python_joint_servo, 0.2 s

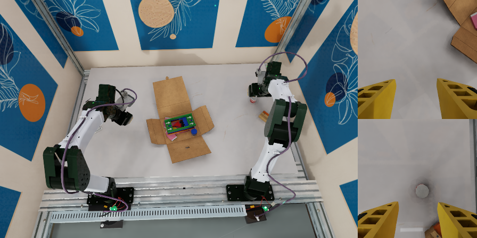R joints -14 115 90 -37 -6 -12, 479 -407 95, 47 -1 -88, -1 -100 1, 49. L joints -6 82 61 -42 4 30, 340 258 135, 45 -12 -89, -56 -81 -17, 52. Camera -170 -9 956, 50 1 -86, -2 -100 -2
right.servo_j([-0.239, 2.001, 1.572, -0.651, -0.109, -0.218])
right.gripper.move(0.049)
left.servo_j([-0.102, 1.423, 1.069, -0.733, 0.071, 0.529])
left.gripper.move(0.052)

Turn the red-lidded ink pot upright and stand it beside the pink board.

right.servo_j([-0.255, 2.027, 1.541, -0.565, -0.141, -0.242])
right.gripper.move(0.050)
